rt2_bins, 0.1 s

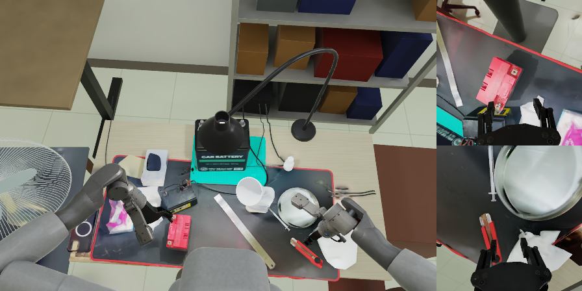R 283 -294 54, 0 6 -100, 72 -69 -4, 44. L 268 227 133, -22 -38 -90, -46 85 -24, 70. Camera 29 24 1251, 44 3 -90, 7 -100 1

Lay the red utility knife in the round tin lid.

0 123 129 127 126 128 131 107 128 128 128 128 128 128 5
